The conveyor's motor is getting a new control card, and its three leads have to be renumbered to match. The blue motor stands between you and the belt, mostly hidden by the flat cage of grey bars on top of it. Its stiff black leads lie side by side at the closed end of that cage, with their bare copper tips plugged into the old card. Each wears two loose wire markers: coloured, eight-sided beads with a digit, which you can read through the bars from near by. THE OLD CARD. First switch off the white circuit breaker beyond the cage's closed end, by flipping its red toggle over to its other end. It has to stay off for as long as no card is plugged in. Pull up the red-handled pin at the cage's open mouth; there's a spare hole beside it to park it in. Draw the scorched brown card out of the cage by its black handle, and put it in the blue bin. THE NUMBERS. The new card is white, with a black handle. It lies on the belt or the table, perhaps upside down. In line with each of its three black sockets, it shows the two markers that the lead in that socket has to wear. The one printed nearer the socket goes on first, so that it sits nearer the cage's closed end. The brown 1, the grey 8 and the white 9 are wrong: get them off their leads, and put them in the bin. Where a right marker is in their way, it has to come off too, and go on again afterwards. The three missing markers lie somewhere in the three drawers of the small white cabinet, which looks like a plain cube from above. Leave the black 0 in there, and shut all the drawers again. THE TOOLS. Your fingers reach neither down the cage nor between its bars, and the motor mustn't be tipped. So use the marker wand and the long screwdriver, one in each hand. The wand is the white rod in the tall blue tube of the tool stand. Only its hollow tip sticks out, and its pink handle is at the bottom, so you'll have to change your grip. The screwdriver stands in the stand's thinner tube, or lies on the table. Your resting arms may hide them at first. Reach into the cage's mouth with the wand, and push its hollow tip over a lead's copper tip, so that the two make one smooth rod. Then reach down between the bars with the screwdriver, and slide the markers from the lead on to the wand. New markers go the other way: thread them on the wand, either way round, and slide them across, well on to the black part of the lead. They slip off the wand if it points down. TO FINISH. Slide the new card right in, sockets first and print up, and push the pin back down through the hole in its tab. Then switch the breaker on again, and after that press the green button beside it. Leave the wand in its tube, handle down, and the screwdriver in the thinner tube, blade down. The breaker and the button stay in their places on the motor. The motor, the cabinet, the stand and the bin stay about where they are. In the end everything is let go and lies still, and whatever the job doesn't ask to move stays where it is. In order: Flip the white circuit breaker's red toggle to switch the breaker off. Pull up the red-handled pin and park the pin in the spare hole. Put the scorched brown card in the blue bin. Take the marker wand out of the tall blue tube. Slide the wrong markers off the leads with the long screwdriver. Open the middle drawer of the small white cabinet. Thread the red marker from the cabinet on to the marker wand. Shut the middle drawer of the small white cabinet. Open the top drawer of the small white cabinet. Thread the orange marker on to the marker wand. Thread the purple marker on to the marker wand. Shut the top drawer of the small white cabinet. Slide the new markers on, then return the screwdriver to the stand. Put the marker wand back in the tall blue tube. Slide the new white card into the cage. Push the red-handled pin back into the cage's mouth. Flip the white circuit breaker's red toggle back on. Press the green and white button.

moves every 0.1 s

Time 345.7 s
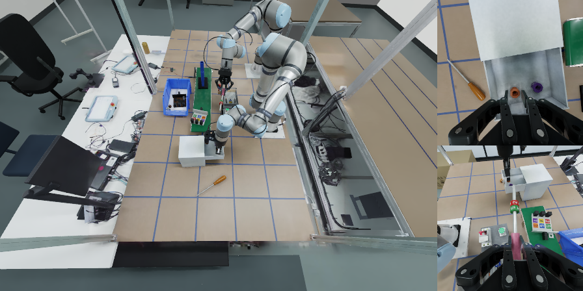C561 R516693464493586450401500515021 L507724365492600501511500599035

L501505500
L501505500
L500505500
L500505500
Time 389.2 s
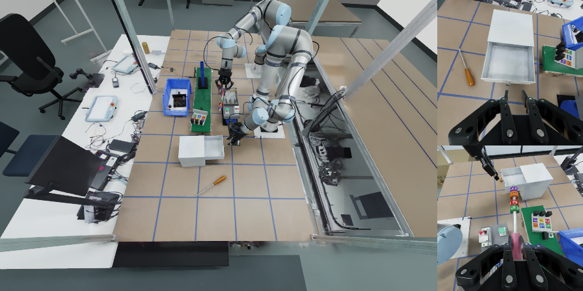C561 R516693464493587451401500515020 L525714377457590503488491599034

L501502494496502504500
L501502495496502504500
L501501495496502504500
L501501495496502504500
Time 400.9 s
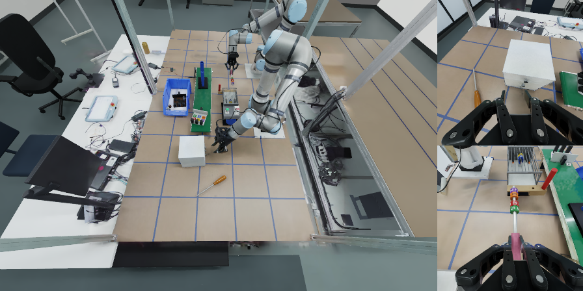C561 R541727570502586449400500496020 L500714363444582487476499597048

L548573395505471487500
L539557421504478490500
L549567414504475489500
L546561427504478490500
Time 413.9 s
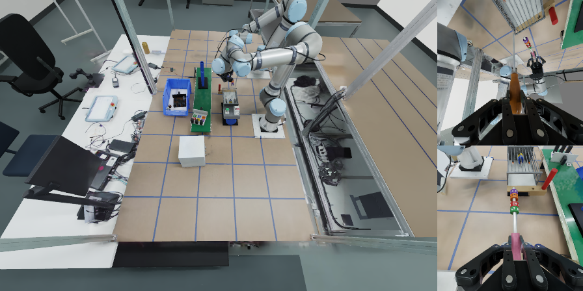C561 R540727569502586449400500496020 L543658503549542576416500554027

R500505479 L498511499
R501505478 L498512499
R501505477498500499490 L498513499501501499490
R501503477 L498513499
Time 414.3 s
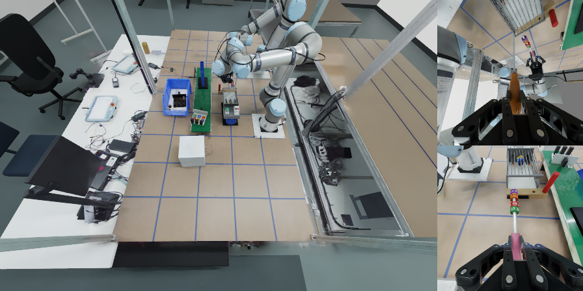C561 R540728564502585448400500496020 L543661503549542576416500554027

R501502477 L499513499
R501501477 L499513499
R501500477 L499513499
R501499477 L499513499
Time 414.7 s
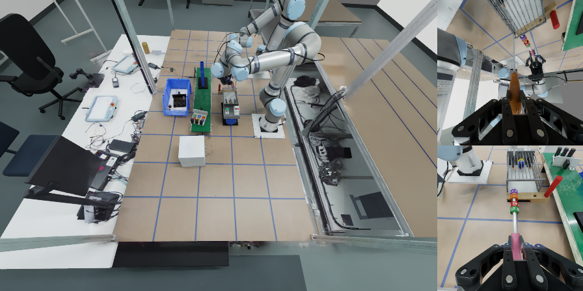C561 R541728559502585447400500496020 L542664503550542576416500554027

R501499478 L498513500
R501499478 L498513499500501500490
R500499478 L498513499
R500499478501500500490 L498512499
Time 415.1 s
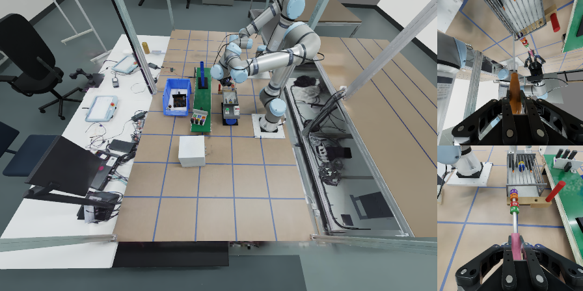C561 R541728553502585447400500496020 L542666503550542576416500555027

R500499477 L499512500
R500500478 L499510500
R500500478 L499507500
R500500483 L499505500
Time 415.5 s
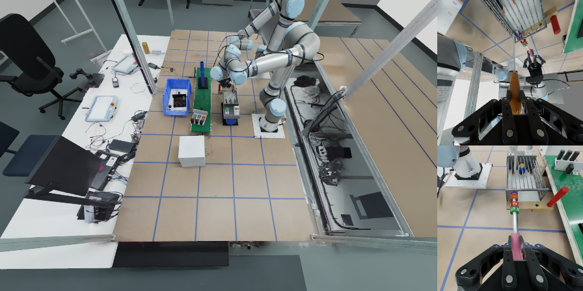C561 R541728548502585448400501496020 L542669503550542576417500555027

R500500484 L499503500
R500499485
R500499486
R500499486
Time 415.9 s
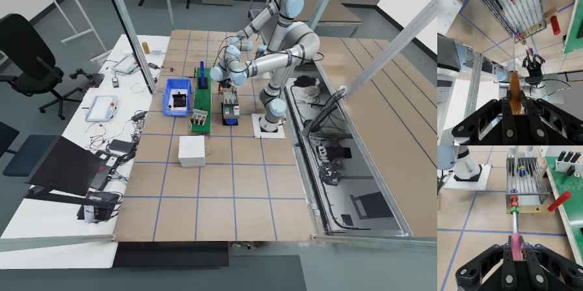C561 R541728545502585448400501496020 L542669503550542576417500555027

R500500487
R500500488
R500500489
R500500490
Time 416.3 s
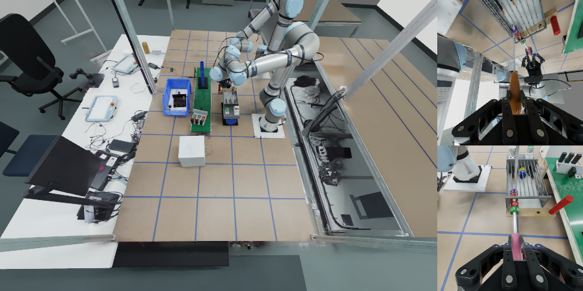C561 R541728542502585448400501496020 L542669503550541576417500555027

R500500491
R500500491
R500500492
R500499493
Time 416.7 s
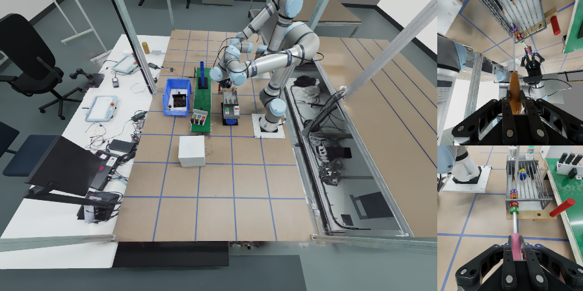C561 R542728540502585448400501496020 L542669503550541576417500555027

R500499493
R500499494
R500500495
R500500495
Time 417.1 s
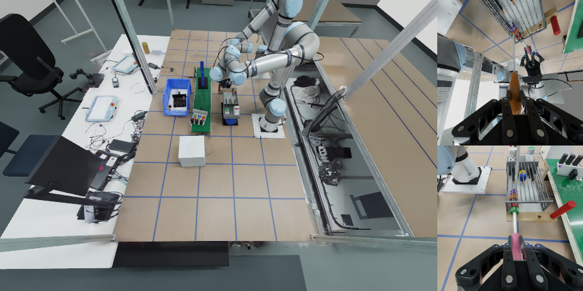C561 R542728538502585448400501496020 L542669503550541576417500555027

R499500496
R499500496
R499500496
R500500495
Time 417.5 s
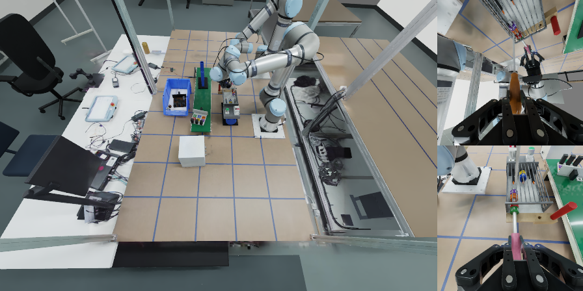C561 R542728537502585448400501496020 L542669503550541576417500555027

R500500495
R500500495
R500500495
R499499496
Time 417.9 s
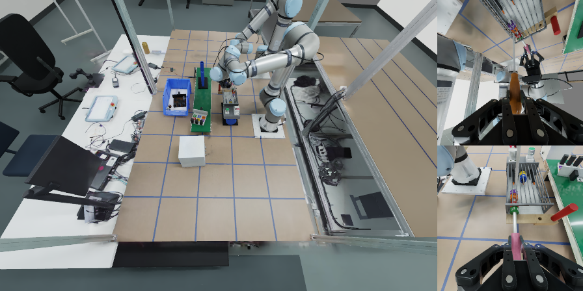C561 R542728536502585448400501496020 L542669503550541576417500555027

R499499496
R499499497
hold
hold
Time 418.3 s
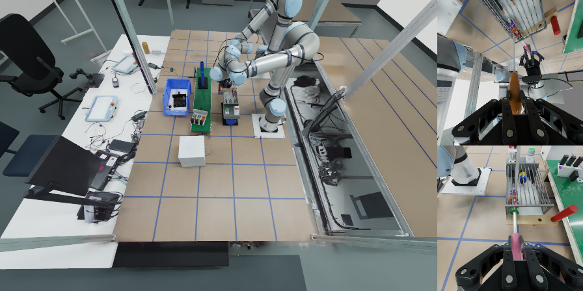C561 R542728535502585448400500496020 L542669503550541576417500555027

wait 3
R500500499 L501502501
R501500499 L501503501
R501500498 L502505502500498500490
R501500497 L502507502
R501500496 L502507502
R501500495 L501507501
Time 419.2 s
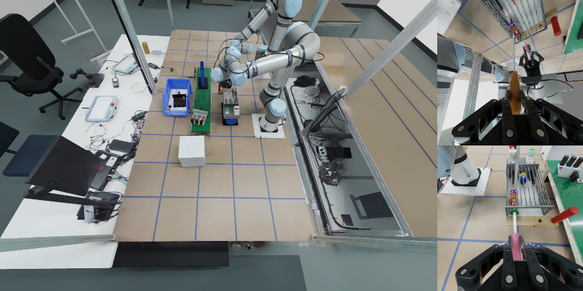C561 R542728535502585448400500496020 L542671503549541576416500554027

R500500494 L501507500
R500500493 L501507500
R500500493 L501506500
R500500493 L500506500
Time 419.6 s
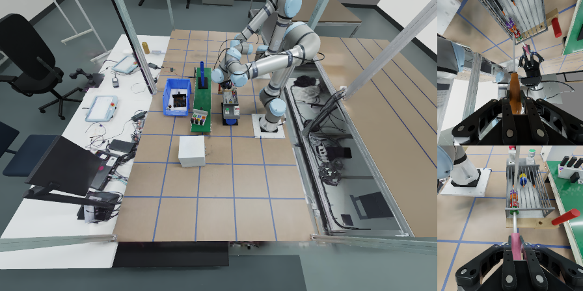C561 R542728533502585448400500496020 L542672503549541577416500554027

R500500494 L500505500
R500500495 L500505500
R501500495 L500505500
R501500495 L500505500
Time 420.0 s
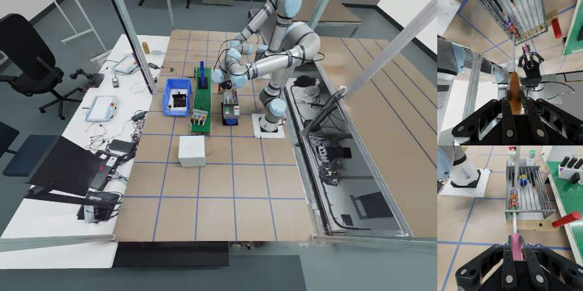C561 R542728532502585448400500496020 L542673503549542577416500554027

R501500496 L500505500
R500500496 L500505500
R500500497 L500505500
R500500497 L500505500
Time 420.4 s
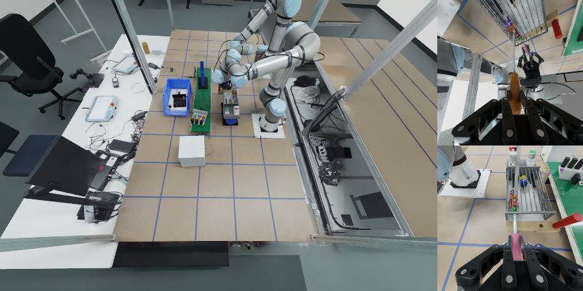C561 R542728531502585448400500496020 L542674503549542577416500554027

R500500497 L500505500
R500500498 L500505500
L500505500
L500505500
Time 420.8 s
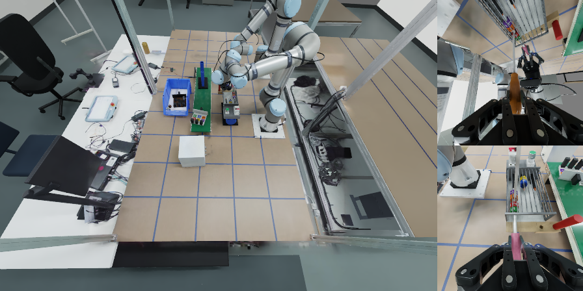C561 R542728530502585448400500496020 L542675503549542577416500554027

L500505500
L499505500
L499505500
L499504500
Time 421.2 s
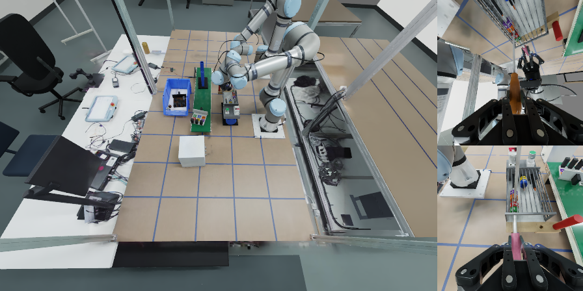C561 R542728530502585448400500496020 L542676503549542577416500554027

L500504500
L500503500
L500502500
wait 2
L500501497
R500500500501500500490 L500501495
R500500500502500501490 L501501490
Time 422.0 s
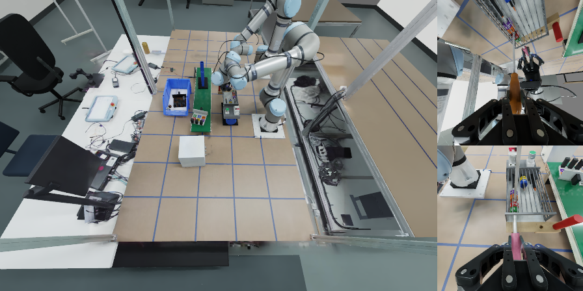C561 R542728530502585448400500496020 L542676503549542577416500554027

R500500500503500501490 L501501487
R500500500504500500490 L501500484
R500500500504500500490 L501500483
R500500500504500500490 L501500482
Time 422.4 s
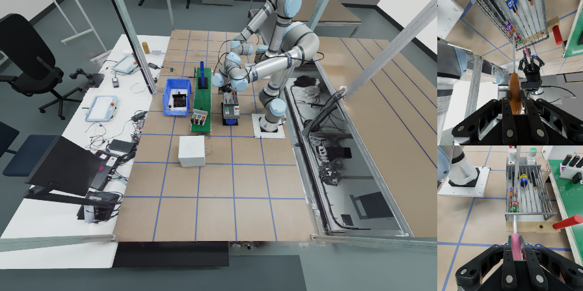C561 R542728530502587451400500496020 L542677499549542577416500554027

R500500500504500500490 L501500482
R500500500504500500490 L501500481
R501501500504500500490 L501500482
R501501500503500500490 L501499486
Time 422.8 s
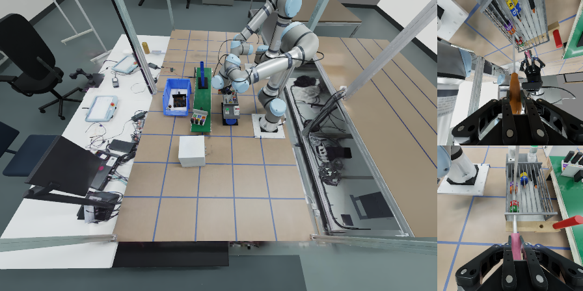C561 R542728530502589454400500496020 L543677495549541577416500554027

R501501500503500500490 L501499487
R500501500503500500490 L501499487
R500500500 L501499488
L501499488
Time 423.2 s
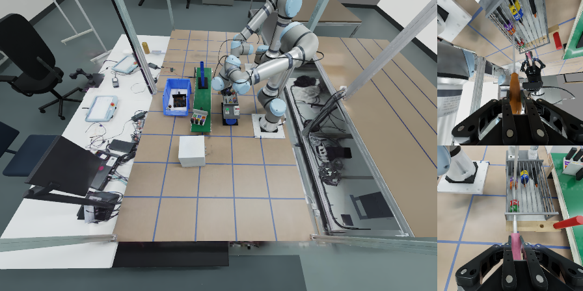C561 R542728530502590456400500496020 L543677492549541577416500554027

L501499489
L500499489
L500499490
L500500491
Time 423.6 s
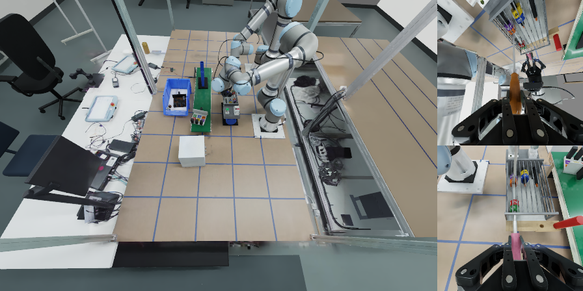C561 R542728530502590457400500496020 L543677490549541577416500554027

L500500492
L500500493
L500499493
L500499494
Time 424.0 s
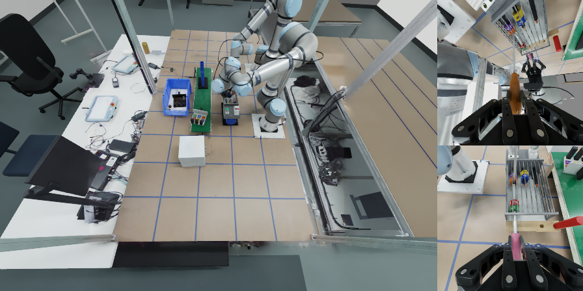C561 R542728530502590456400500496020 L543677488549541577416500554027

L500499494
L500499495
L500499495
L501499495
